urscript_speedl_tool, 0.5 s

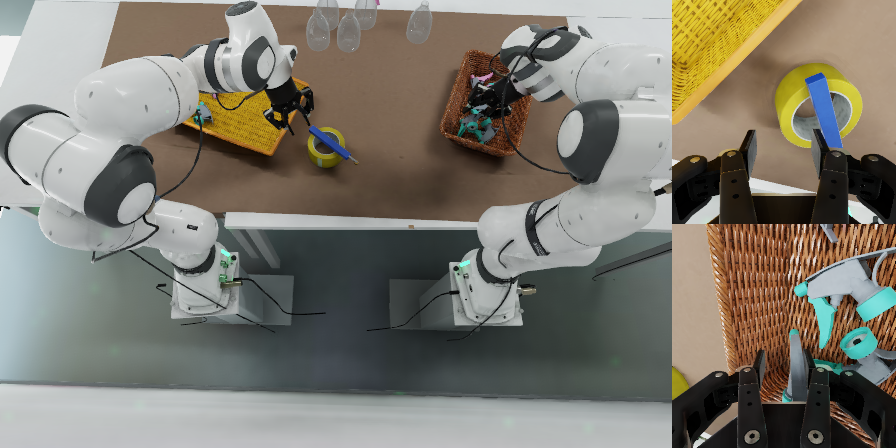R 409 988 702, -47 88 4, 84 46 -29, 41. L -99 921 612, 27 94 -19, 86 -15 48, 48. Camera 1054, 0 94 33, 100 0 0

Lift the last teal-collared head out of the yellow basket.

speedl(in_tool([-0.005, -0.034, -0.163, 0.00, 0.00, 0.00]), a=5) # right
rq_move(138) # right
speedl(in_tool([0.126, -0.174, -0.056, 0.18, 0.18, 0.97]), a=5) # left
rq_move(118) # left
